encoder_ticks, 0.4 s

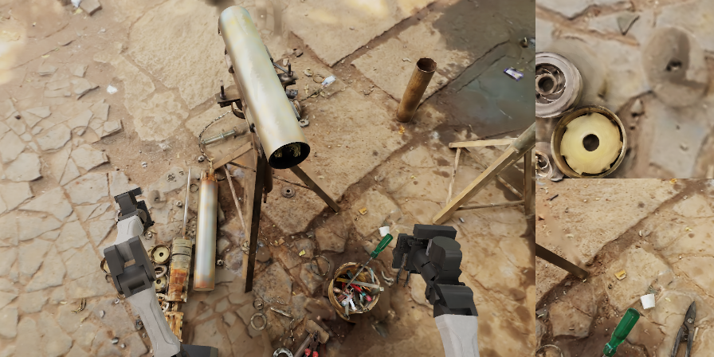R joints 0 72 71 -41 -1 0, 334 -304 415, 74 3 -68, 2 -100 -2, 73. L joints 28 146 101 -15 0 0, 475 565 86, 44 23 -87, 47 -88 0, 20. Camera 39 75 1387, 46 3 -89, 7 -100 1
2052,2866,2853,1577,2037,2053,73,2368,3713,3199,1881,2052,2051,20

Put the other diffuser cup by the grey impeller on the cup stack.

2052,2866,2853,1577,2037,2053,73,2372,3851,3403,1815,2054,2053,19
